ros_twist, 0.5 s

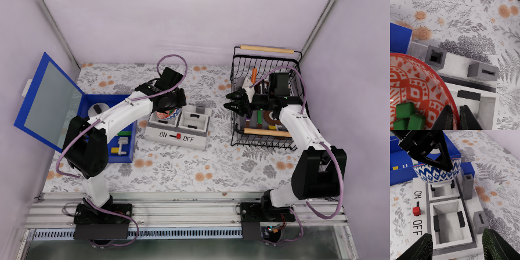R 349 -151 248, 33 85 -42, 93 -37 -1, 37. L 401 35 182, 54 -29 -79, 0 -94 35, 6. Camera -165 8 937, 50 -4 -87, -2 -100 4

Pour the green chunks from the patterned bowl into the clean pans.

right_twist: {linear: {x: 0.000, y: 0.000, z: 0.000}, angular: {x: 0.00, y: 0.00, z: 0.00}}
right_gripper: {position: 0.038}
left_twist: {linear: {x: -0.002, y: -0.001, z: 0.001}, angular: {x: -0.12, y: 0.05, z: -0.04}}
left_gripper: {position: 0.000}
